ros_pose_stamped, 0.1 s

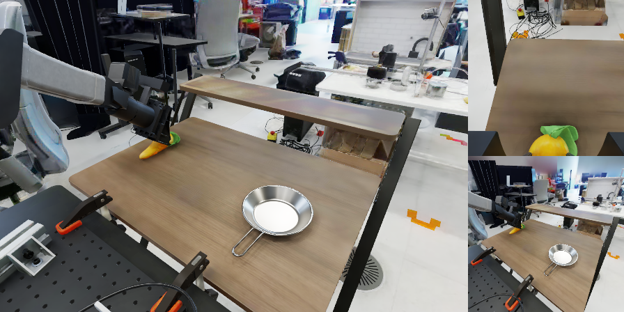R 595 261 15, 77 4 -64, 6 -100 1, 30. Camera 192 -316 394, 66 52 -54, 61 -79 -1
pose: {position: {x: 0.5949, y: 0.2607, z: 0.0153}, orientation: {x: -0.905, y: -0.027, z: -0.424, w: 0.010}}
gripper: {position: 0.0296}

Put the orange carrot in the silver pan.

pose: {position: {x: 0.5900, y: 0.2582, z: 0.0526}, orientation: {x: -0.899, y: -0.027, z: -0.437, w: 0.010}}
gripper: {position: 0.0142}
